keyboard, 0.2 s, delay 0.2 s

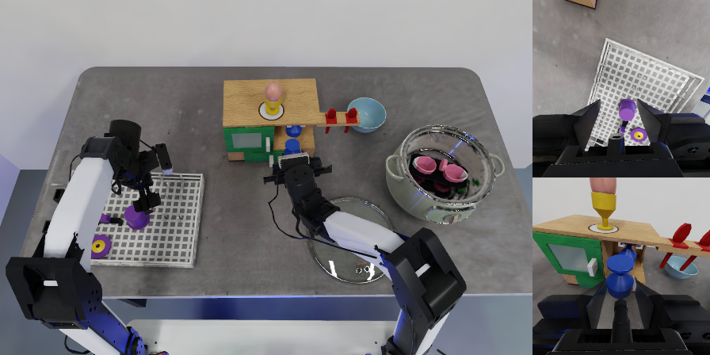R 74 783 468, -10 37 92, 99 -7 13, 44. L -279 782 373, 5 98 18, 34 15 -93, 66. Camera 915, 1 89 46, 100 -1 0

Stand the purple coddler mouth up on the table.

R> a1 x44 L> a13 f5 s7 k2 q3 x1
